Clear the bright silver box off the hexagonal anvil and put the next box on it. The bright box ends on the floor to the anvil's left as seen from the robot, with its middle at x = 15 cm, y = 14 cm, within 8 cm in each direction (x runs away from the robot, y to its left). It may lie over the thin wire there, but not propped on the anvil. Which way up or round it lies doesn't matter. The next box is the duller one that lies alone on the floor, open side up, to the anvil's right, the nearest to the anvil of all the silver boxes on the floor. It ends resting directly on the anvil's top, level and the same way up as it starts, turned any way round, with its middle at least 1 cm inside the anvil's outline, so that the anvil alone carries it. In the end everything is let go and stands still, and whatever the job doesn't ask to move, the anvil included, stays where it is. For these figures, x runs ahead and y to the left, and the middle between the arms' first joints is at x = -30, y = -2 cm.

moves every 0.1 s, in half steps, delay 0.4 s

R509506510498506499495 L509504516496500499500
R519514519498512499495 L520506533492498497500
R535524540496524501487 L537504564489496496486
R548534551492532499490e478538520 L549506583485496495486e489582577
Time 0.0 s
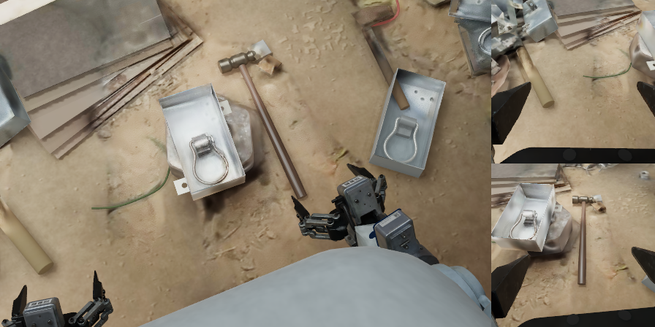C572 R531739324458559569586500551102e609663201 L436735285482556581598499522102e464663141

R555536560492536499482e478544532 L559502602485496495479e487596602
R552538561492534497487 L564506606483498494486
R554540562492536499481 L567510609484496492481
R555538565492538499488e463554544 L563510610483496494487
R557540565492538499482e473552558 L560520606475500499481e320548718
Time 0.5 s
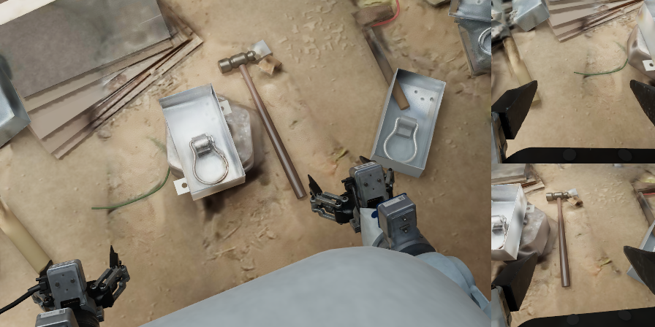C572 R540745332472562573594502534087e604669203 L443739296481566572597500526088e463675153

R552542568492536497487 L565520615475500499487e391536733
R554550568492536499481 L559522619476500502481e458522717
R555554571492538499487e459550579 L554522617480500501487
R555558566492534497485e480540586 L545536595482498498484
R543560564494526498491 L536546579484496496490e523490619
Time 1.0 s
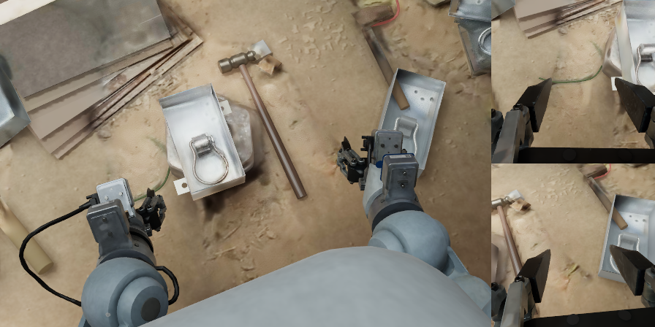C572 R554755347499568573600502500060e594682213 L459744320484580558595496532061e442693189

R525554543496516501493 L517546548489498500493e497484580
R517542525497508501500e517506548 L503538529
R507524509e528498529 L499524510
R503508503 L499508502e492496510
R496502501 Le493496508
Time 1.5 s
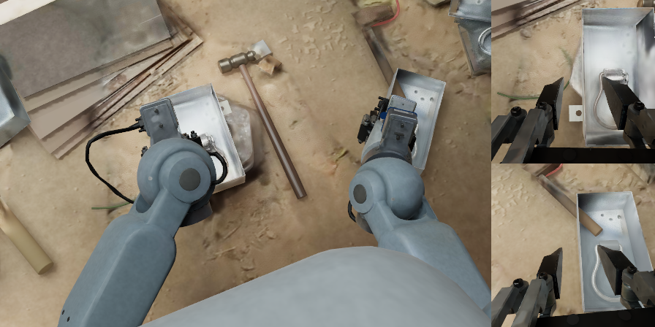C572 R567769363519572566596500472038e584692230 L472752344486588544594498534039e442695228

L497498503
hold
hold
hold
hold
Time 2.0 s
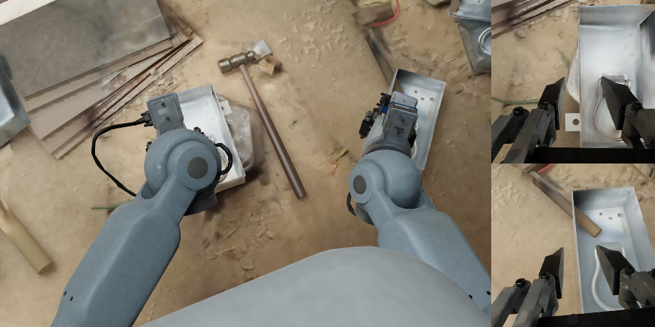C572 R569773365520573565595500470036e586693236 L473756346485589543594500534037e440693233

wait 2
R502518507 L497516501
R503534516 L497530501500498500500
R505552521 L494546500
R508560526e512504551 L495554502498498499500e470484525
R508550520501500498490e519500547 L497546503498498499489e463478531
R508536513499500496490 L487532506499500504489
R499522504498500499467 L497518501499502502466
R497508501500500500472 L503508499500500500472e477486517
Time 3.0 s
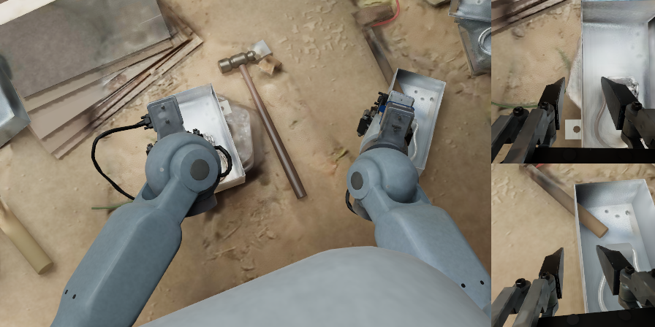C572 R569780369520573565595501470036e585694240 L472762346485589543594499535037e440693234

R498502499500500500484e516496510 L504502501501500498484e470480523
R498502499e519494513 L494500504
L495498502
L496498501
R506500483 L498490499e474482518
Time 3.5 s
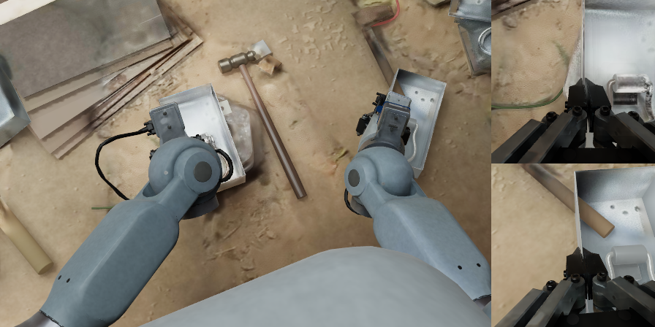C572 R570786371521573565595500469002e587694246 L472768347485589542593499536002e434689239

R512500466 L498480499e469478521
R524498439 L489464500
R533494420e552470444 L488450498
R533468425e560464441 L472450490
R525440437 L457454483e443474482
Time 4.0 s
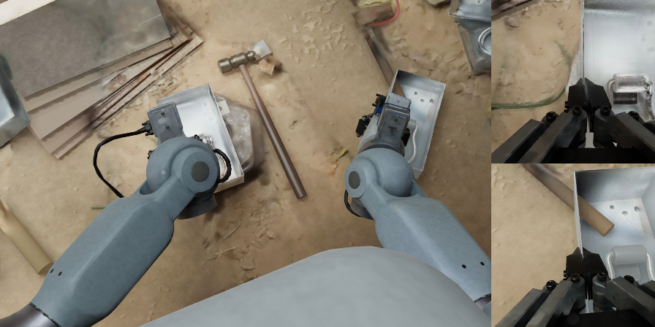C572 R570786370521573566595500470002e590693245 L471768346484590541593500536002e430686241

R505402474 L447466475e436472477
R494382500 L447472477
R472388513506500502498 L459480479
R458406510 L468484482
R456440505 L481490487
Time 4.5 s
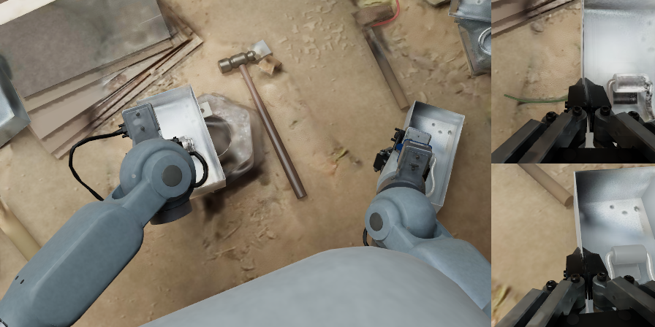C572 R576780352522574564595499469002e599687233 L462760341484590541593500536002e420683238

R460462505 L488492492e474480497
R475480504 L499492497e482484504
R488484509 L501490503
R497488508 L507492505
R497490508 L505494504
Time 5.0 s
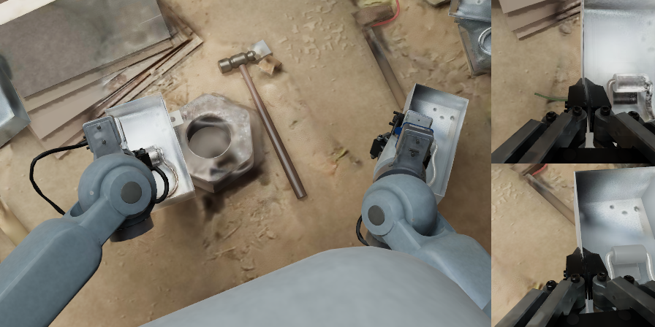C572 R570761352521574564595499469002e601685229 L451757336484589542593500536002e410678232

R498490506 L503496503
R498490506 L503496503
R498492506 L503496503
R499494504 L503496503
hold
hold
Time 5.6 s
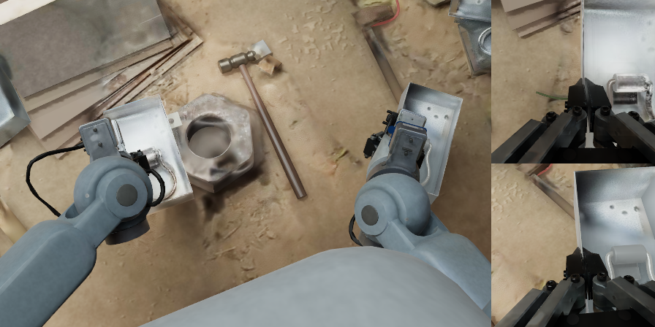C572 R568760352521573565595500469002e600686229 L451757336484589542593500536002e408677232

hold
hold
R479500499500494500498 L491500495
R458500498500488500498 L483500489
R420500497500478500498 L466502482
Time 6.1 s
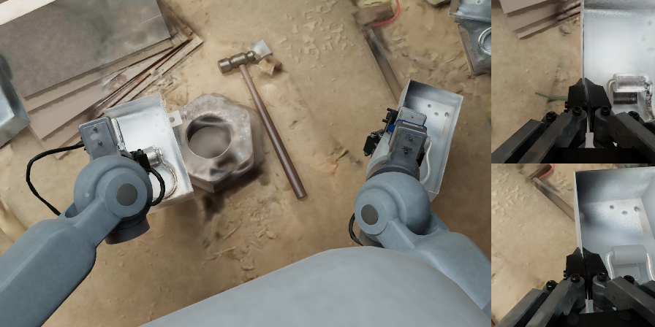C572 R568759353521573565595500469002e600686229 L451756336484589542594500535002e408676232

R397500497500472500498 L459502477
R376500496499468502498 L446504468
R374500495500466500498 L439506463e458466462
R374502495500466500498 L435516462e458466462
R375504493500466500498e494512551 L434522464
R375502493500466500498e492512559 L439536468499500502499
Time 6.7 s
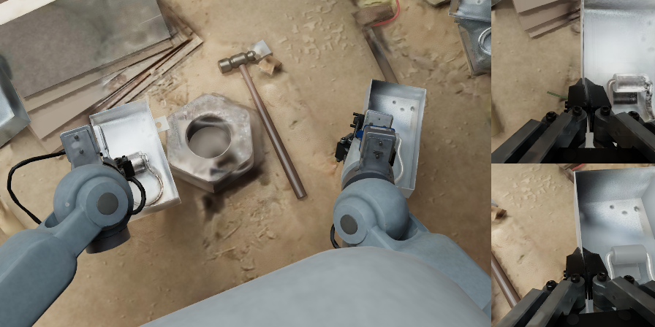C572 R551759352510573568599500485002e600687233 L444756333485589543594499535002e403673227

R374502495500466500498 L444550465
R374502495500466500498 L456566469
R376502496500466500498 L461574473
R374502495500466500498 L476574479
R374502495500466500498e467510580 L485570484
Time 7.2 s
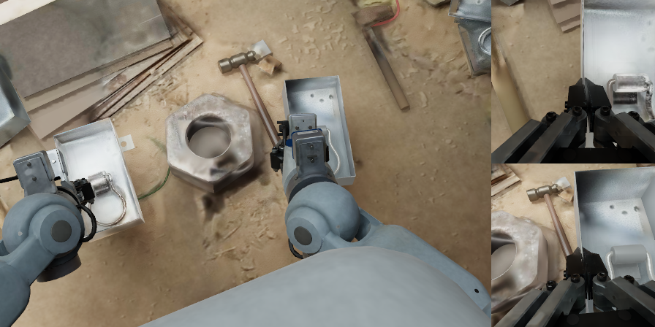C572 R519759351489573568599500516002e597690244 L429761325485589543594499535002e395667219

R381514495500468500498e466506583 L494558492
R391526497501470498499 L494548492
R433540497501482498498 L496536494
R467546499501492498498 L496528492
R496544501e496496530 L498522495
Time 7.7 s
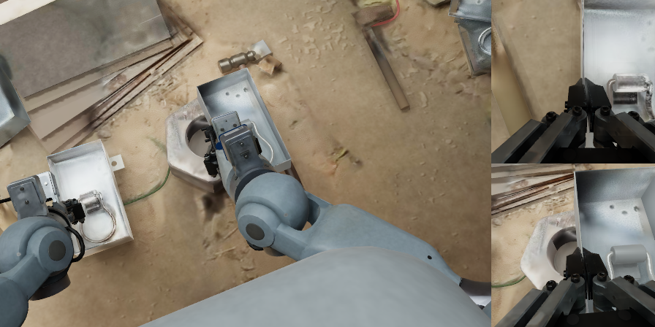C572 R487759349469573561590501544002e589693259 L422777321485589543594499535002e397668217

R496534499e502494530 L499520496
R499516504 L499514496e511512493
R499506502 L498508495e507508492
L499506496
L499504497
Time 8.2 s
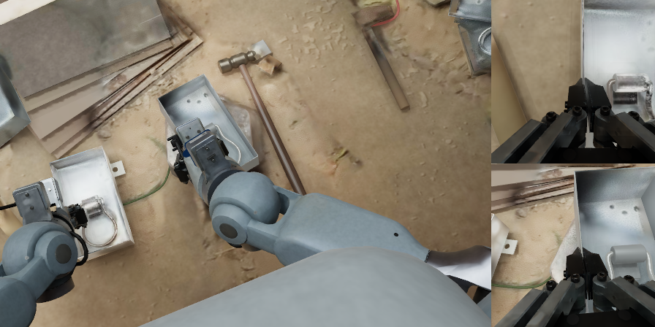C572 R475768348463573557584500554002e584694269 L422783321484589543594500535002e399671218

L499504497
L499502497
L501502496
hold
hold
hold
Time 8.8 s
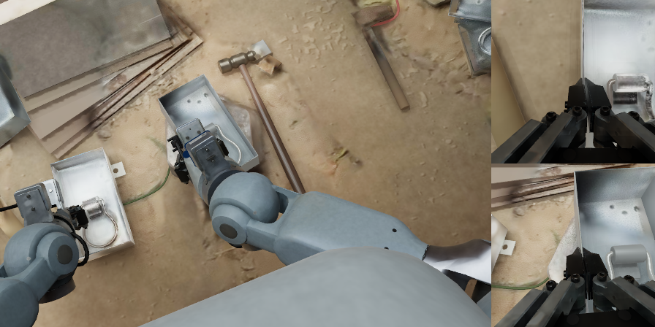C572 R475769349463573558584500554002e584693271 L422784321484589543594500535002e400672217

hold
R499500497500500500528 L500500500500502500529
R499500497500500500529 L500500500500502500529
R505484491500500500522 L501484492500500500522
R511472487498500499506e524490509 L501470485499500502507
R519450471499500502517e542486502 L508448471504500501519
R522434461506498502517 L517434457506502502518
R524436445508498507540 L524436445508502503540
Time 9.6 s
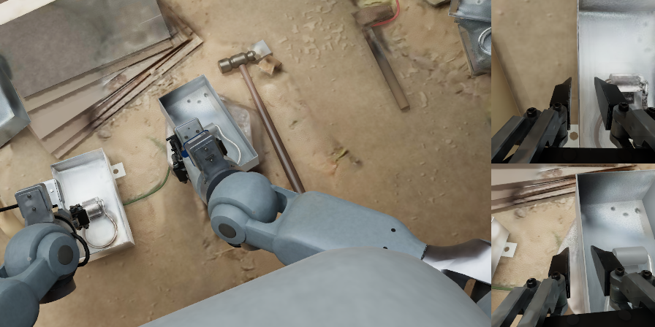C572 R474768349463572558584500554026e585693271 L422784321484589543594500535026e399671216

R528446440510498508540 L530442445512502502540
R526464450506498506540 L526460452510502501540e492484446
R517476459502498505528 L520476462506502502530e497492461
R510492478502500501516 L509490480504500501518
R505502487500500500507e507496505 L501498490500500500508
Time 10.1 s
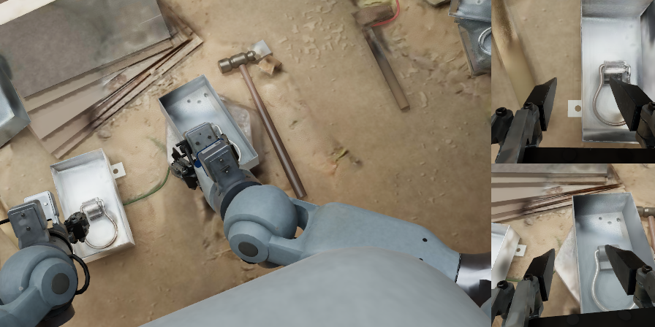C572 R480753342461568562584500554063e594690269 L424769312481586548594501535063e394666208

R503506492e504496508 L498504495
R503504497 L497502497
R501504496 L497502497
R501504496 L497502497
R503504497 L497502497
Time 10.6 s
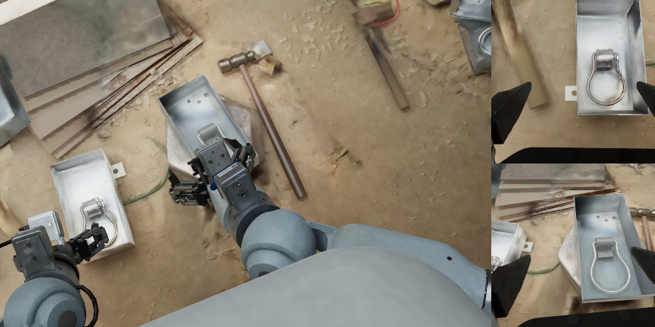C572 R482749337458565564584501554101e601688266 L428764307481584552594500535101e393664201

R501504496
hold
hold
hold
hold
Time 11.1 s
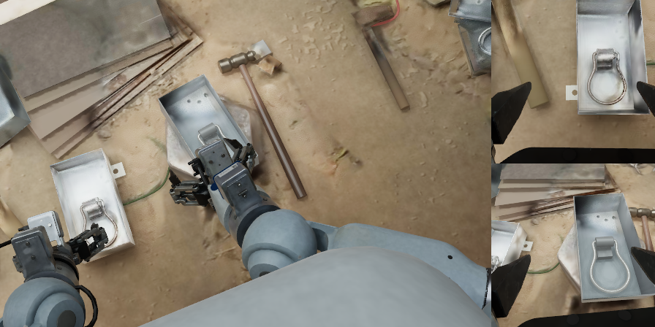C572 R483749336458565564584501554101e601688266 L427765306481584551594500535101e393664201

hold
hold
hold
hold
hold
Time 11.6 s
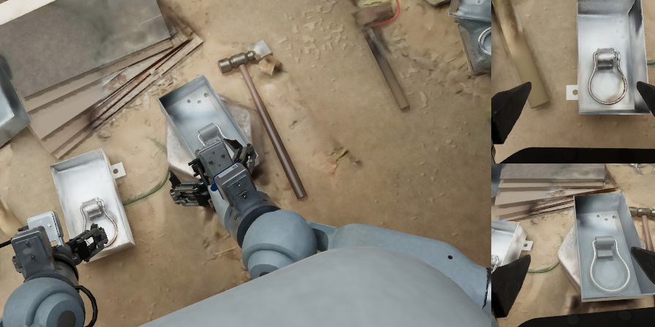C572 R483749336458565564584501554101e601687266 L427765306481584551594500535101e393663201

hold
hold
hold
hold
hold
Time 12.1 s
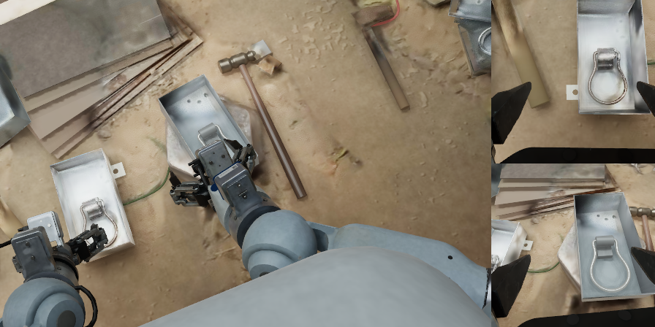C572 R483749336458565563584501554101e601687266 L427765306481584551594500535101e393663201

done
